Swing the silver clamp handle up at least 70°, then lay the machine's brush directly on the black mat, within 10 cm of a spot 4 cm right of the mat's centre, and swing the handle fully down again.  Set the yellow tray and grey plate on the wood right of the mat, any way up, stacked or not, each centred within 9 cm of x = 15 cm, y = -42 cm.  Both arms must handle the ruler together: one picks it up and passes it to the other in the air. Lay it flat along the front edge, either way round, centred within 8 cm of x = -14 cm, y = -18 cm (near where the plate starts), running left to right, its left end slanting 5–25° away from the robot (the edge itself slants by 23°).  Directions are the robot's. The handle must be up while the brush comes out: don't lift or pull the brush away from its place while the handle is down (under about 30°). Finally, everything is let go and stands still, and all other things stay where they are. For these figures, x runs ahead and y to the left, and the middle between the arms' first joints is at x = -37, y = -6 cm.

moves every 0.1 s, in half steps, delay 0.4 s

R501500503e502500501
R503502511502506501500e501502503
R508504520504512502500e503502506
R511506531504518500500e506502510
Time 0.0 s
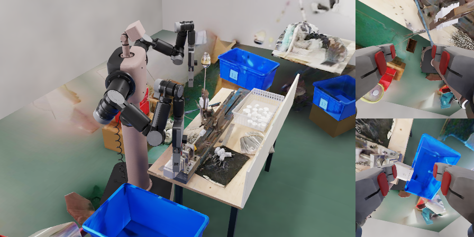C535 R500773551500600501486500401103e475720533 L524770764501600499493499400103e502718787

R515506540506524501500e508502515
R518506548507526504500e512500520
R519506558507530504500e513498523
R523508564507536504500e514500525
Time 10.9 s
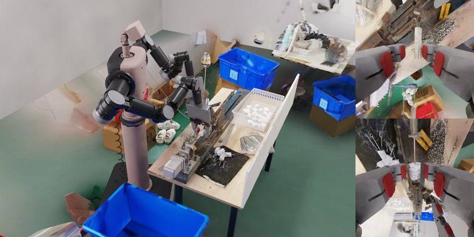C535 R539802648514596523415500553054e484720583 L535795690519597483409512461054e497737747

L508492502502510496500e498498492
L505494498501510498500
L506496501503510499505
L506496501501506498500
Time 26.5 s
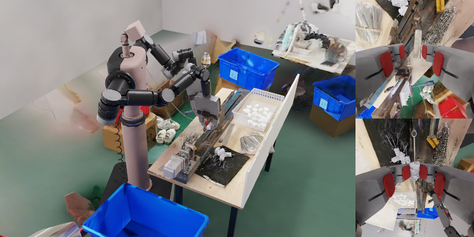C535 R549784641514596522415500553018e485698587 L541791690520597483402518489048e500731747

hold
hold
L500500500500500500506
hold
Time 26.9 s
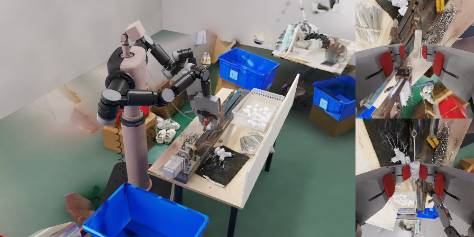C535 R549784641514596522415500553018e485698587 L541791690520597483402518489052e500731747

L500500500500500500505
hold
R516516486503508499500e505518487
R555562448506526497500e510558455
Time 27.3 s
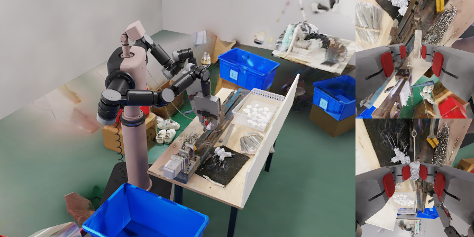C535 R549784641514596522415500553018e485698587 L541791690520597483402518489056e500731747

R588622390509544496500e509598423
R590664339509554496500e494622404 L500500500500500500505
R568674312505554496500e475624401
R535650326500544496500e465602416
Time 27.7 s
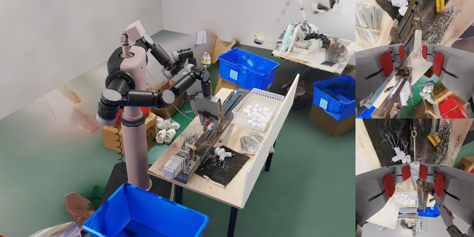C535 R555788638518595524420499560018e485705581 L541791690520597483402518489050e500731747

R513596382497528496500e471564444
R500540453498510499500e488524480
R498508490 L500500500500500500507
hold
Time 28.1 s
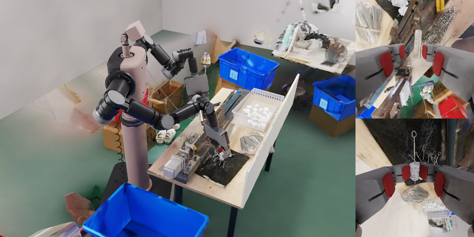C535 R570821602530594519447500585018e484725566 L541791690520597483402518489053e500731747

hold
hold
hold
R501504503 L500500500500500500506
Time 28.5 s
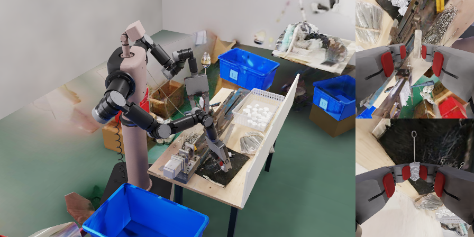C535 R571826596531594516452501588018e481731560 L541791690520597483402518489055e500731747

R499510502
R500510500
R500510500
R500508500
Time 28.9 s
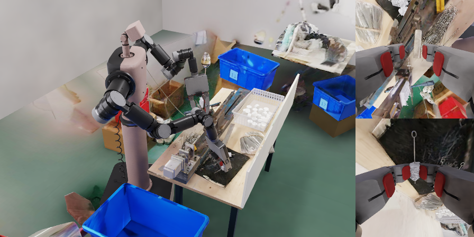C535 R571826596531594516451501587018e481731560 L541791690520597483402518489049e500731747

R500508500
R500506500
R500506500 L500500500500500500506
R500506500
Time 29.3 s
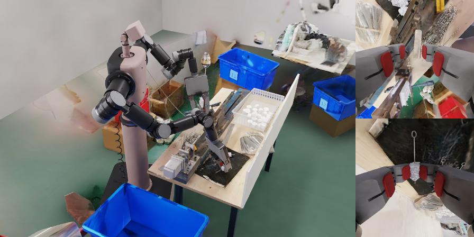C535 R571828597531593517452501587018e481732561 L541791690520597483402518489055e500731747

R500506500
R500504500
R500504500
R499506502 L500500500500500500506
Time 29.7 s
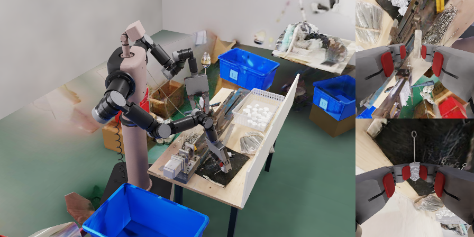C535 R571829597531593517452500588018e481732561 L541791690520597483402518489055e500731747

R499506502
R500506500 L500500500500500500505
R500504500
R498504499
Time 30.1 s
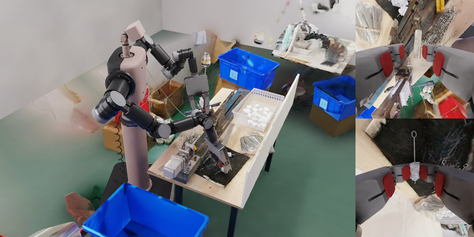C535 R571830597531593517452500588018e481732561 L541791690520597483402518489050e500731747

R500504500
R500506500
L500500500500500500506
hold
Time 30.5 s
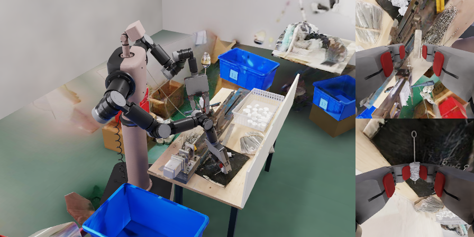C535 R571832597531594517452500588018e481732562 L541791690520597483402518489054e500731747

L500500500500500500505
hold
hold
hold
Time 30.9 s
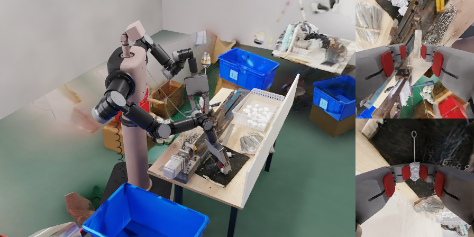C535 R571832597531593517452500588018e481732562 L541791690520597483402518489055e500731747

hold
L500500500500500500507
hold
hold
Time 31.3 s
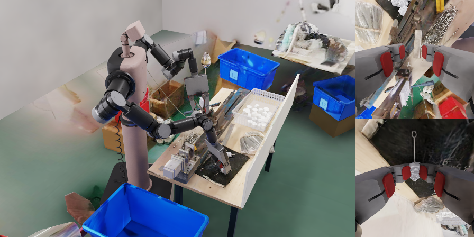C535 R571832597531593517452500588018e481732562 L541791690520597483402518489049e500731747

hold
hold
R500498500500500500512 L500500500500500500505
R500496500500500500512
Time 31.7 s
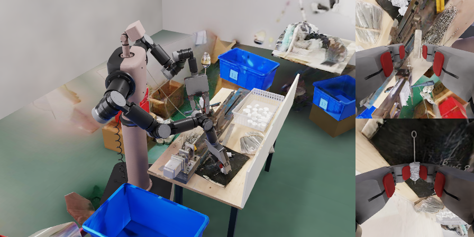C535 R571832597531593517452500588018e481732562 L541791690520597483402518489052e500731747

R500496500500500500514 L500500500500500500505
R500498500500500500510
R500498500500500500515
R500496500500500500510
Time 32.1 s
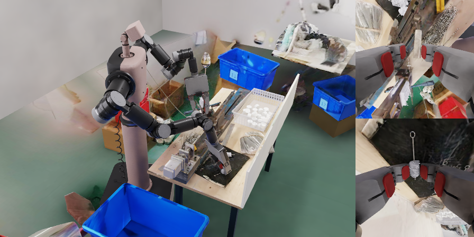C535 R571832597531594517452500588030e481732562 L541791690520597483402518489056e500731747

R497484501
R496476500 L500500500500500500506
R496472500
R494472499
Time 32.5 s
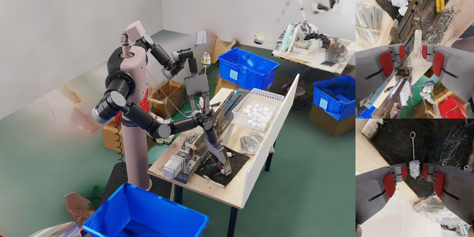C535 R571832597531594517451500587052e481732561 L541791690520597483402518489049e500731747

R494472499
R494472499
R496476500 L500500500500500500506
R496476500 L494502499499496502500
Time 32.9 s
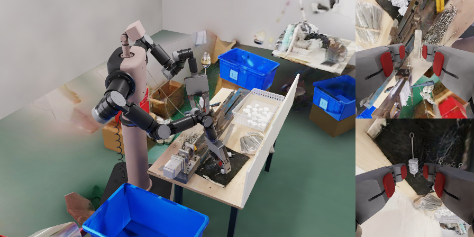C535 R570826598531593517451500587051e480732560 L541791690520597483402518489053e500731747

R494474499 L486504497499492502505
R493472501 L484506496497490501500
R493472501 L482508495496490503500
R493472501 L482508495498492504500
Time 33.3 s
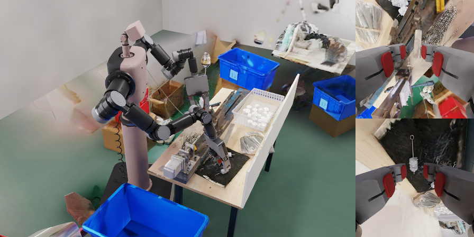C535 R568821597531594517451501587051e480732558 L540791690520597483402518488055e500731746

R494472499 L484506496499492502500
R494470499 L484506496497490501506
R496476500 L486506497497492501500
R495478502500500500507 L486506497499494502500
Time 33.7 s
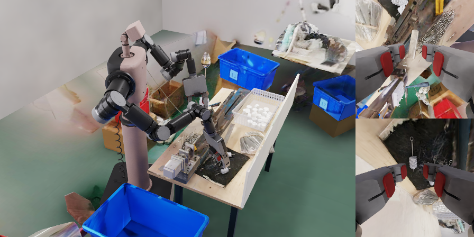C535 R567815597531594517451501587051e480732556 L537792689519597483403516481049e498734745

R492476502500502500507 L487506495499492502500
R492472502 L487506495496490503500
R490472502 L487506495496490503505
R490472502 L486508497499490502500
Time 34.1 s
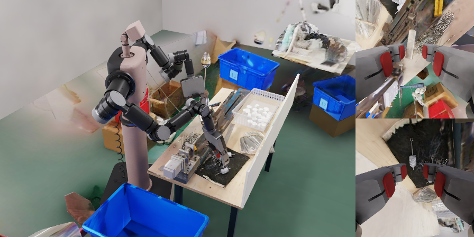C535 R565810597531594516451501587056e480730555 L534793688520597483404515474052e496736744

R492474502 L486508497499490502505
R492474502 L487506495496492503500
R493478501 L488504496497494501500
R493478501500500500505 L493504496499492502500
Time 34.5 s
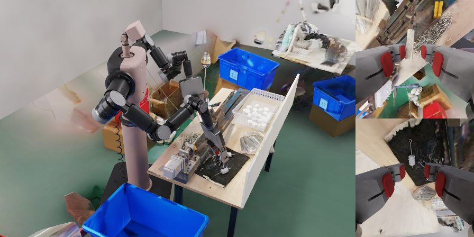C535 R563804598531594516452501587059e481730555 L531795688519597483407513467056e495738743

R490474502500500500505 L494506494499490502500
R491472504 L493506496499490502506
R492472502 L493506496499492502500
R490472502 L496504495497492501500
